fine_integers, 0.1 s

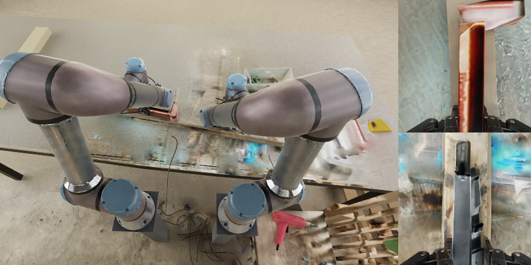R 433 -186 54, 0 0 -100, -98 18 0, 47. L 501 227 62, 0 0 -100, 98 -21 0, 32. Camera -189 -41 976, 53 0 -85, 3 -100 2
43296,-18614,5388,20061,-24144,-10,4676,50088,22681,6247,24393,19767,49,3212

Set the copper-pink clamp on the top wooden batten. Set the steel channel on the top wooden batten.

43393,-18619,5618,20067,-24143,-8,8592,50100,22590,6480,24395,19757,51,7269
